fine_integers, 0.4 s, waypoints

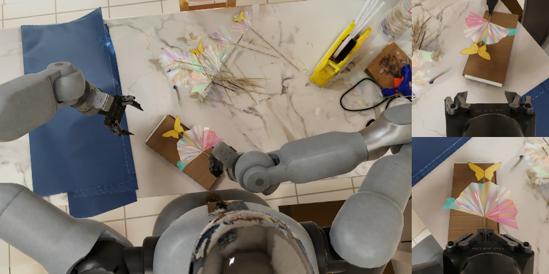R 242 11 64, 28 31 -91, 74 -68 -1, 2. L 363 218 88, -15 -45 -88, -90 43 -6, 75. Camera 89 39 1271, 17 -2 -98, -9 -100 0
24240,1100,6379,-26587,-11681,-5825,201,36255,21834,8804,14393,-23140,4386,7508

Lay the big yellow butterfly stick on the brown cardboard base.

23536,4378,3979,-26590,-11749,-5819,0,37486,19914,7204,11480,-24810,2602,7322
